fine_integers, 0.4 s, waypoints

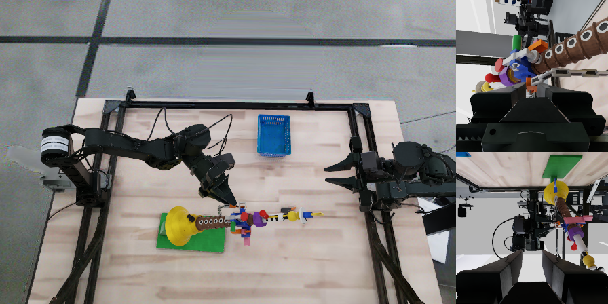R 4 -236 252, 1 97 -24, -100 1 1, 24. L -68 18 230, -73 -67 -14, 2 18 -98, 13. Camera -296 25 1045, 42 0 -91, 1 -100 0
407,-23593,25241,-13741,13951,10823,2365,-6752,1795,23041,-6973,-18764,15475,1333

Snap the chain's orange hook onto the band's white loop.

425,-23590,25234,-13734,13958,10814,2431,-6793,2231,23367,-7054,-18784,15527,0
